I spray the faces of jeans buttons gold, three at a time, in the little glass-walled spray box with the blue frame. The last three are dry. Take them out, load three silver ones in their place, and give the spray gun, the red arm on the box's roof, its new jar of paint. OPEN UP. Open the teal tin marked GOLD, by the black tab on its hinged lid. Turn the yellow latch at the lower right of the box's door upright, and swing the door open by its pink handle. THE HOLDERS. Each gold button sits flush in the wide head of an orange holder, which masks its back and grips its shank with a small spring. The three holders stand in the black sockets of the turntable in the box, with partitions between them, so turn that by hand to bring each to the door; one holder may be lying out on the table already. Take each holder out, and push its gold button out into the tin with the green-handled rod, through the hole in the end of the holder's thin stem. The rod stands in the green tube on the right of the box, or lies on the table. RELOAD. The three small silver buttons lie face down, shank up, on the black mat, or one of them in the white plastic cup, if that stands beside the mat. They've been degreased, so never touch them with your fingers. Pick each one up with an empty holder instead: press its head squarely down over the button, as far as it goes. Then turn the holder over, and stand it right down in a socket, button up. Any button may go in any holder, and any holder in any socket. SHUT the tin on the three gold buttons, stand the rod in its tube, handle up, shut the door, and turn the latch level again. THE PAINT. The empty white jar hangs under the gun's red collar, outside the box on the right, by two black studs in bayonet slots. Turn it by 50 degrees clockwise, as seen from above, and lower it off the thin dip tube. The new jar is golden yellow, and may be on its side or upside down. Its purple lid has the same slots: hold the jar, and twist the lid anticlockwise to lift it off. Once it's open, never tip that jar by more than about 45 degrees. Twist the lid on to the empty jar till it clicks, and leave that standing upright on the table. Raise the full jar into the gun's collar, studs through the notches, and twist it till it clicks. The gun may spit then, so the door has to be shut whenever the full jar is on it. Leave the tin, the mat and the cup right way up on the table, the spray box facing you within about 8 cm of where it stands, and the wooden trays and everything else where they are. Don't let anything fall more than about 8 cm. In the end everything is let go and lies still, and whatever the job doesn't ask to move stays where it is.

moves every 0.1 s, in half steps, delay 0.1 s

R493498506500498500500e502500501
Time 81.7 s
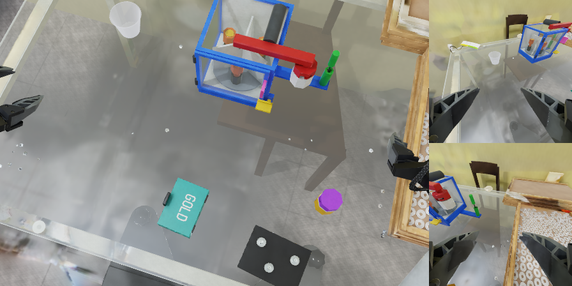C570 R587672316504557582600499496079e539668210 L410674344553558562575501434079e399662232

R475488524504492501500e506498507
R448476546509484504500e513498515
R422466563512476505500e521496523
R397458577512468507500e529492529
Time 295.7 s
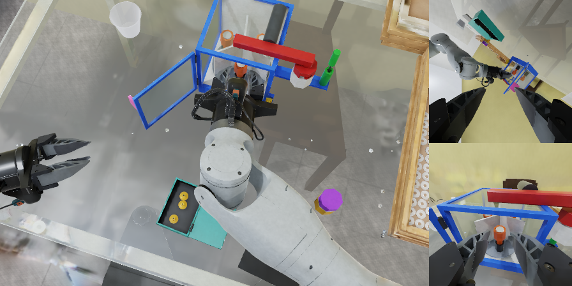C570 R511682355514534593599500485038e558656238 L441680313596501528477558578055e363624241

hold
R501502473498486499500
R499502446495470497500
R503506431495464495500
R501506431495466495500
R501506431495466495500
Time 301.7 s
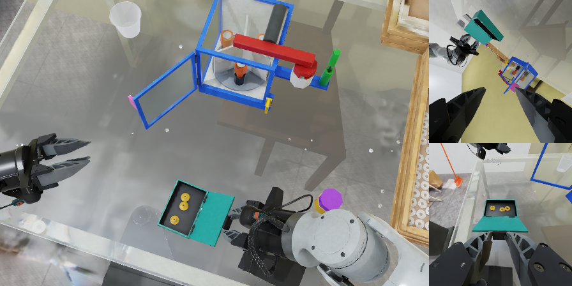C570 R503696283438574525538501592026e593623213 L441680313596501528477558578055e363624241

R453458526494498479500
R447466527496498478500
R445472528496498478500
R443482526494498477500
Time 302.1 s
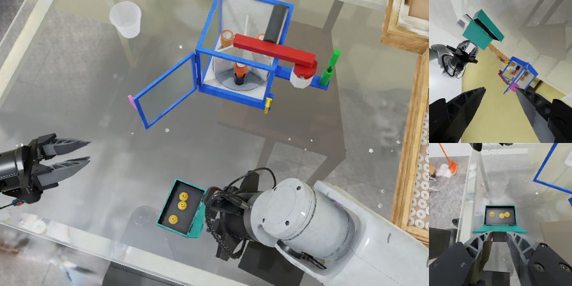C570 R495690286452585519539501592026e588627229 L441680313596501528477558578055e363624241

R447492527493496475500e456394670
R459506530493496469500e436388663
R462512534495496466500e413406643
R463520531496496470500
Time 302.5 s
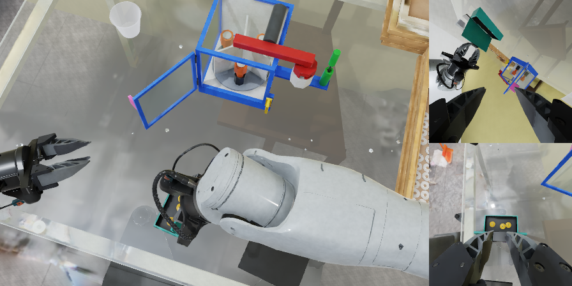C570 R483690289465593511539503592026e578615257 L441680313596501528477558578055e363624241

R464526529496496472500
R469536523494498473500e396454573
R474542520492498473500e391456562
R484548517492498471500
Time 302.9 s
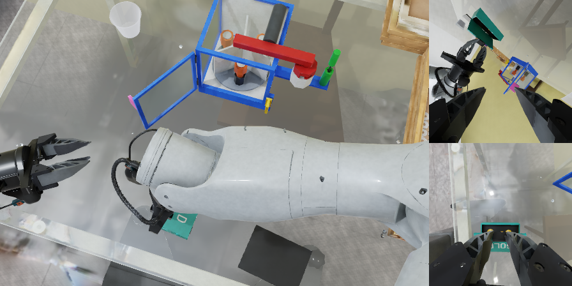C570 R476696293484599505538501593026e558605275 L441680313596501528477558578055e363624241

R490550515492500471500
R495532512497500482514
R500510508502498493514e473486508
R503500503502500499509e494488502
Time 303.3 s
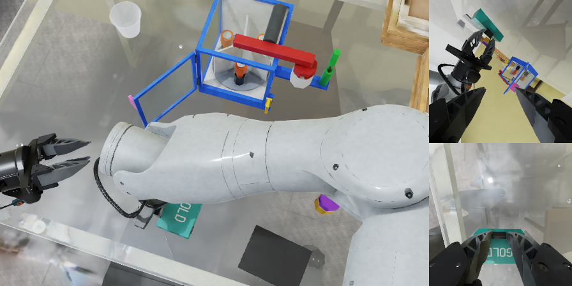C570 R474703295498600500537501593031e542602281 L441680313596501528477558578055e363624241

hold
hold
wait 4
R500458500
R500414500
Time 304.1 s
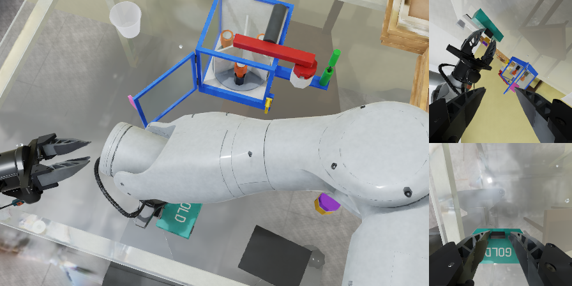C570 R474702294499600500538500593039e541598281 L441680313596501528477558578055e363624241

R498390509e496390493
R501390512e489380484
R503390512
R501392510
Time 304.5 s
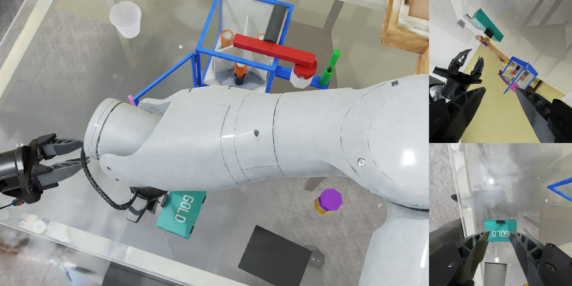C570 R474682294498600499538501593039e541581279 L441680313596501527477558578055e363624241

R500432508e487424475
R503474510e488464487
hold
hold
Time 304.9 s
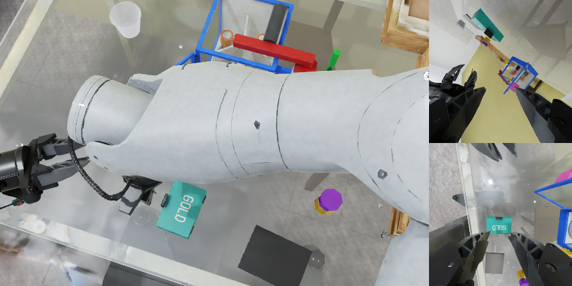C570 R474671295498600501538500593039e540569275 L441680313596501527477558578055e363624241

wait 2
R493500506502502501500e499504502
R474500526507506509500e497510505
R448496552516512518500e496520509
R432488577522522525500e495528512
